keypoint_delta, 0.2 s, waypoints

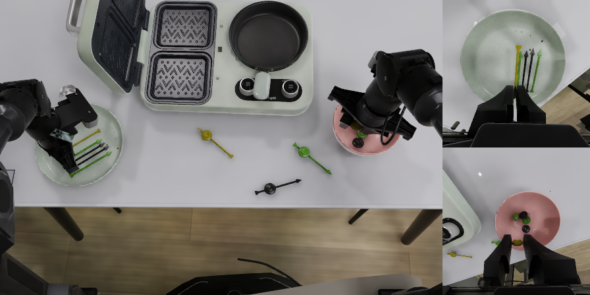R 222 778 323, -5 100 5, 88 7 -48, 20. L -343 816 298, -3 100 -4, 54 -2 -84, 2. Camera 857, -4 94 34, 100 4 0

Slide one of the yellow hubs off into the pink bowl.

R503514505513501501502499509 L498506504489500504494500496
